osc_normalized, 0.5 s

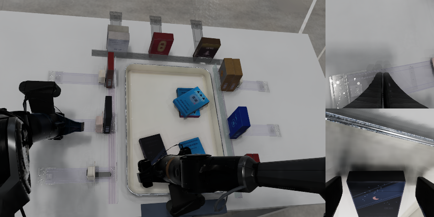R 193 37 19, 33 9 -94, -27 96 0, 79. L 310 266 17, 45 -31 -84, -17 -95 27, 0. Camera -8 199 719, 45 -23 -87, -9 -97 21

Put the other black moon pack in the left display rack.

[-0.015, 0.007, 0.001, 0.001, 0.002, 0.014, -0.34, -0.005, 0.000, -0.001, -0.005, 0.001, 0.007, 1.00]
